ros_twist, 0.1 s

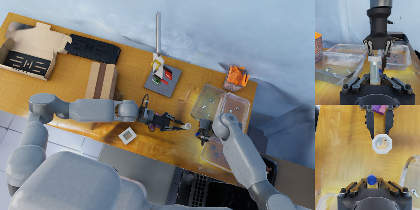R 381 -297 34, -3 20 -98, 99 13 -1, 21. L 385 -216 87, 13 -92 -36, -99 -14 0, 22. Camera 123 -169 1282, 26 9 -96, 31 -95 0

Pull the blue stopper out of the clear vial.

right_twist: {linear: {x: 0.001, y: -0.005, z: 0.001}, angular: {x: 0.00, y: 0.00, z: 0.00}}
right_gripper: {position: 0.000}
left_twist: {linear: {x: 0.000, y: 0.000, z: 0.000}, angular: {x: 0.00, y: 0.00, z: 0.00}}
left_gripper: {position: 0.000}
